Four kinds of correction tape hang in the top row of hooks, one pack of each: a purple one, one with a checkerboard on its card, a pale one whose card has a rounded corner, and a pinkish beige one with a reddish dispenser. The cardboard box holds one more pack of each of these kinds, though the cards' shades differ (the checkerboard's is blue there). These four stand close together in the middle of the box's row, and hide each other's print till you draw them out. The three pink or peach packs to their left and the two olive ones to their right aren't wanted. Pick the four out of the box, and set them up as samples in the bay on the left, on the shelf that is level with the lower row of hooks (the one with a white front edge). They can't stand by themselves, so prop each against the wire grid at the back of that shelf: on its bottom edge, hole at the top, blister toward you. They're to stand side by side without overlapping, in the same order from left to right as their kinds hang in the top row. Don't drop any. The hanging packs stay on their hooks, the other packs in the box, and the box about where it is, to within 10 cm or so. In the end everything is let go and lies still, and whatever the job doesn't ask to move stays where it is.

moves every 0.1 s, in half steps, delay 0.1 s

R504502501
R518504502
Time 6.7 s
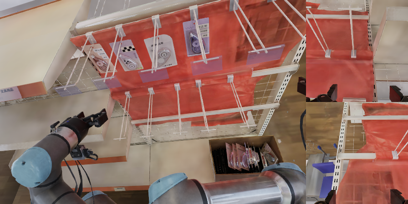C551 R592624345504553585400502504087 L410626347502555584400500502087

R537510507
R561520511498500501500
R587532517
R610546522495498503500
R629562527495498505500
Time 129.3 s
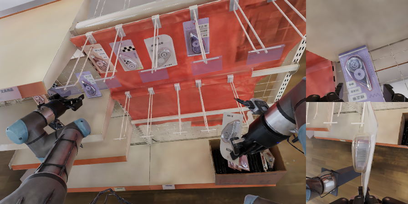C551 R525651300449586490585551510002 L374643389524543587413471539070

L708480385530560556500
L704492370534562557500
L703502357537564560500
L687510354537562558500
L655514369533554549500
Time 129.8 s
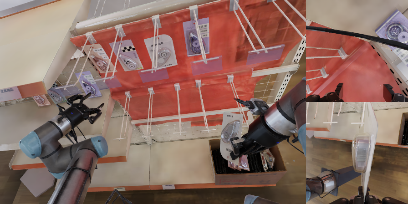C551 R525651300449586490585551510002 L403641373538539584439443555070

L611514397526540537500
L570512432517526525500
L538508460511516513500
L520504478506508508500
L511500490503504503500
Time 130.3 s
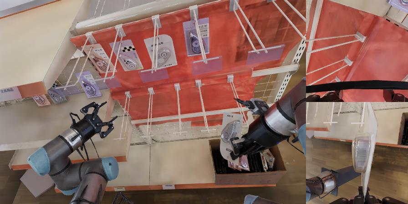C551 R525651300449586490585551510002 L419643359547537580462427556070

L505498495
L503498497
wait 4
L504500501500502502500
L514500503502506507500
L528500505507512512500
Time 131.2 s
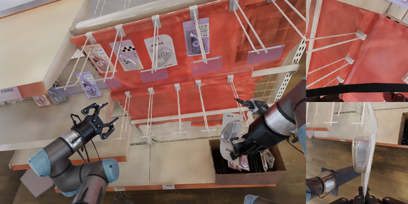C551 R525651300449586490585551510002 L420643357548537580464426556070

L548500505511520521500
L568500506518528529500
L590500503524536537500
L607500499531544544500
L625500495537552550500
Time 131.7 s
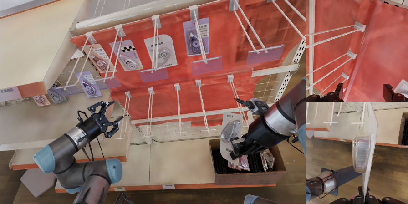C551 R525651300449586490585551510002 L428643358553537577479419554070

L641500488544560556500
L655500482550564559500
L665500472555570561500
L672500461561572562500
L676500452568576561500
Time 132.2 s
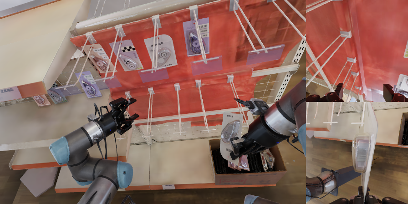C551 R525651300449586490585551510002 L449642356564537567519408534070

L679498440572578560500
L679498430575580557500
L676498419578580554500
L669498411579578550500
L661498403580578546500
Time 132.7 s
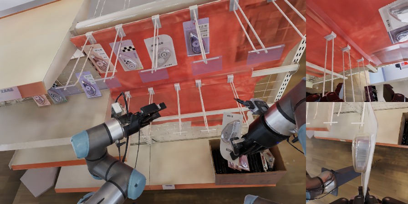C551 R525651300449586490585551510002 L479642346578538550553418479070

L652496399580574542500
L640496396577572537500
L628496397575568532500
L613498398570562527500
L599498404563556521500
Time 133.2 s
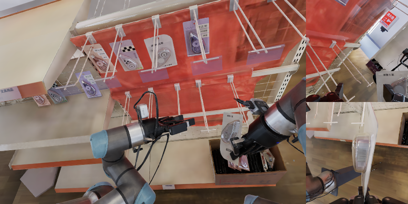C551 R525651300449586490585551510002 L499641332586537535551444435070

L585498411555550517500
L570498424548542514500
L554498439539534509500
L537500455529524507500
L523500471518514504500
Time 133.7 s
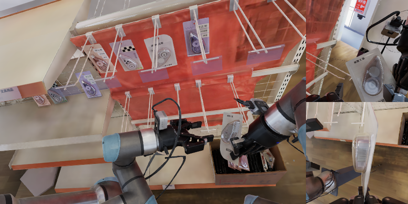C551 R525651300449586490585551510002 L511641320590537523535469412070

L514500485510508502500
L508500492506504501500
L503502497
hold
hold
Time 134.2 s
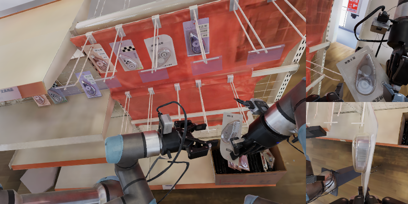C551 R525651300449586490585551510002 L513641317591537521531475408070

hold
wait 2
L512500503500504498491
L524500504501506496491
L528500505501508494491
L534500506501510494490
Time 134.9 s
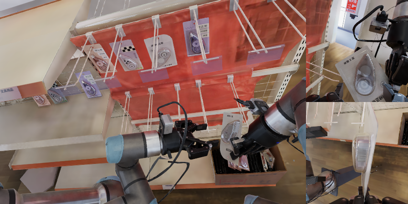C551 R525651300449586490585551510002 L514641317591536520530476408066

L534502506501510494500
L534502506501510494500
L530502505501508494500
L528502505501508496500
L526504504501506496500
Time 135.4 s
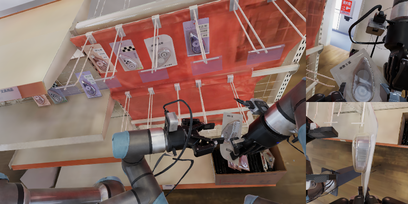C551 R525651300449586490585551510002 L519641317593533516524476406060

L526504504501506496500
L524506504
L519504505
L518506504
L516506504
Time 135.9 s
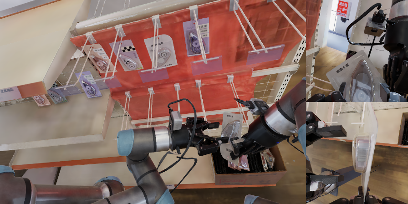C551 R525651300449586490585551510002 L522641318594531513521476405060

L514508501
L514508501
L514508501
L512506501
L510506502
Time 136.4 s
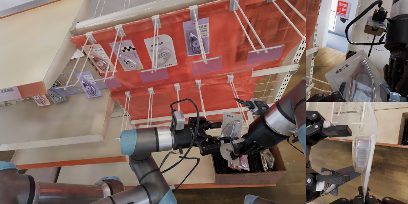C551 R525651300449586490585551510002 L524642318594531513521476405060

L510506502
L510506502
L510506502
L510506502
L510506502
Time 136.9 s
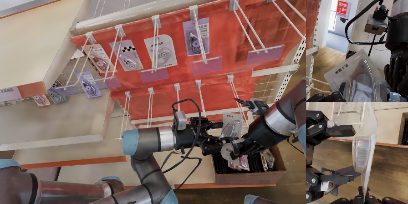C551 R525651300449586490585551510002 L525643318594531513521476405060

L510506502
L510506500
L510506500
L510506500
L508504502
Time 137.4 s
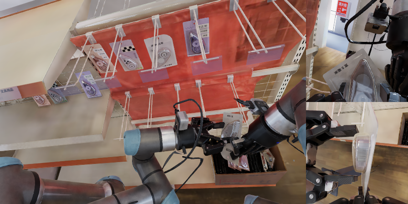C551 R525651300449586490585551510002 L526644318594531513521476405060

L506504501498502500466
L504502501498502500466
L504500501498502500466
hold
L501500502500500500479
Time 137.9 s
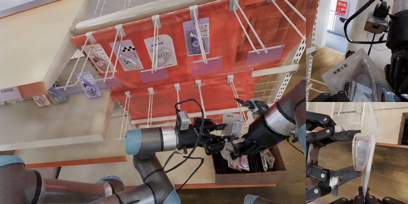C551 R525651300449586490585551510002 L527644318594531512520476405045

L502500500500500500482
L502500500500500500482
L502500500500500500482
R498500500500500500524
R498500500500500500524
R500498498500500500524
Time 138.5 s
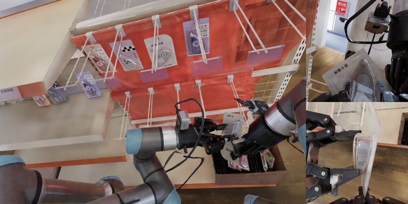C551 R525651300450586490585551510002 L527644318594531512520476405044

R501496496500500500524
R517472471500500500518
R531450448
R531454450
R522464460
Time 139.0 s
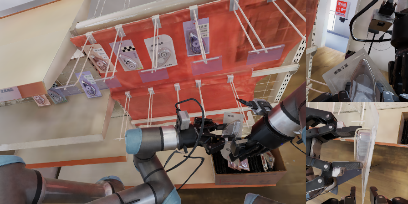C551 R527647296450586490585551510026 L527644318594531512520476405044

R512478476
R505488487
R501494494
R501496496
hold
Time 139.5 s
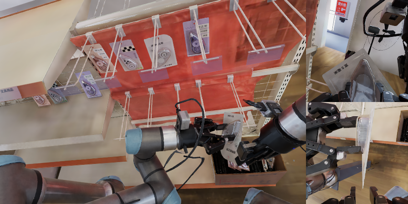C551 R529645293450586490585551510026 L527644318594531512520476405044

hold
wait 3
L494498507498498500490
L478496522492490498490
L454492545482480496490
L421486572473468493490
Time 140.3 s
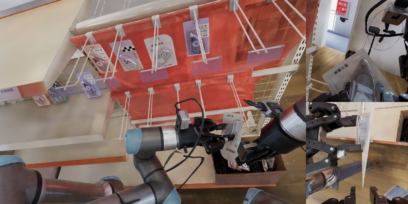C551 R529644293450586490585551510026 L527644319594531513521475406044

L386478598461456491490
L351474616450446484490
L317470629441436480490
L283466631435426472490
L324472600448440477490
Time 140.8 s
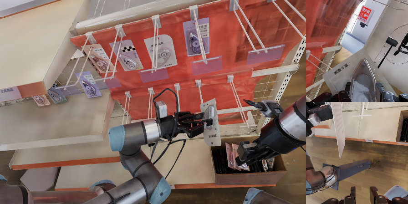C551 R529644293450586490585551510026 L509641334591530528540454420044

L305472591445436470490
L285470580442430466490
L256468573437422456490
L300474553449436463490
L287472539448432459490
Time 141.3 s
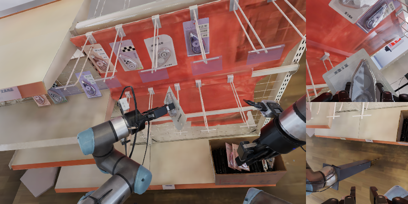C551 R529644293450586490585551510026 L478637349581528551553427456044

L279472523450430453490
L261470509449424447490
L255470491448420440490
L262470474453420437490
L281472460459424439490
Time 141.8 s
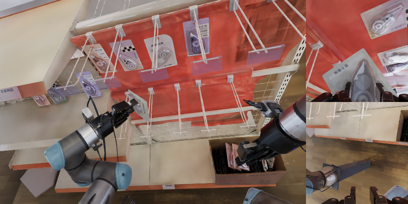C551 R529644293450586490585551510026 L444633353565527571540408498044

L308476452465432442490
L339480451473440448490
L373484455479452458490
L408488464487466468490
L443492474493478480490
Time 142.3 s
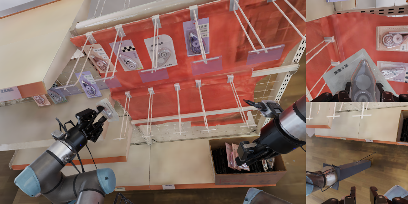C551 R529644293450586490585551510026 L415629347544525586507403525044

L467496484496488489490
L484498490498494493490
L491498494
L497498495
L499498496
